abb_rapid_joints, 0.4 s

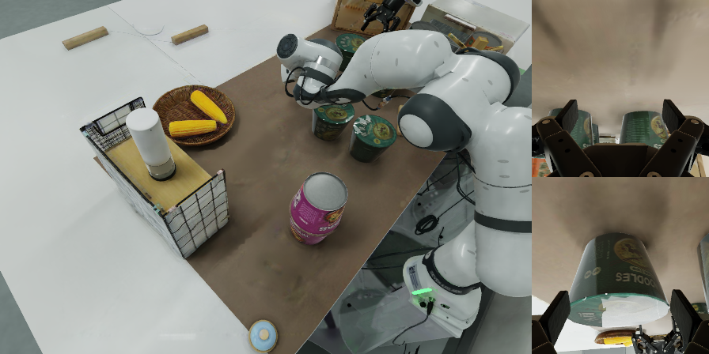R joints -7 26 9 -97 36 125 88, 691 -230 115, 11 55 -83, -96 26 4, 88. L joints 6 39 -25 -90 -37 126 -76, 673 92 54, -6 -70 -72, 100 -7 -1, 88. Camera 250 923 755, 34 -44 -83, -72 -69 7
T_ROB_R: MoveAbsJ [-7.2,26.2,9.5,-97.2,36.0,125.3,87.9], vmax, fine, tool0;
T_ROB_R: g_MoveTo 88.0;
T_ROB_L: MoveAbsJ [5.5,38.9,-24.9,-90.4,-37.1,126.1,-75.6], vmax, fine, tool0;
T_ROB_L: g_MoveTo 88.0;

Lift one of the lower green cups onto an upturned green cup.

T_ROB_R: MoveAbsJ [-5.2,32.4,11.2,-97.1,37.4,133.2,86.1], vmax, fine, tool0;
T_ROB_L: g_MoveTo 87.9;
